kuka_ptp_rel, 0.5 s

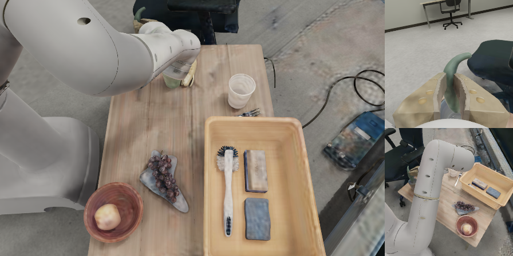R joints 18 47 32 95 69 54 -121, 419 287 196, -46 84 -29, 89 44 -14, 21. Camera 549 -411 784, 3 45 -89, 100 -6 1

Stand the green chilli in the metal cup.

PTP_REL {A1 -0.03, A2 4.89, A3 -0.04, A4 -1.33, A5 -0.72, A6 -1.12, A7 -3.11}
GRIP(0.0)
